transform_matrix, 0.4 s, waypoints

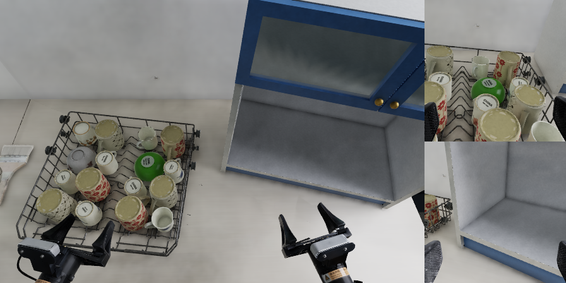R 187 -262 223, 97 21 -13, 22 -98 2, 100. L 188 241 230, 92 -30 -24, -26 -95 19, 100. Camera 11 -2 871, 52 -7 -85, -6 -100 4
right matrix: 0.123 0.218 0.968 0.187 0.047 -0.976 0.214 -0.262 0.991 0.019 -0.131 0.223; gripper: 0.100
left matrix: 0.288 -0.256 0.923 0.188 0.109 -0.949 -0.297 0.241 0.951 0.186 -0.245 0.230; gripper: 0.100

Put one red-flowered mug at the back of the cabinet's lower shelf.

right matrix: 0.143 0.245 0.959 0.225 0.047 -0.969 0.241 -0.248 0.989 0.010 -0.150 0.235
left matrix: 0.653 0.048 0.756 0.235 0.221 -0.966 -0.131 0.255 0.724 0.253 -0.642 0.241
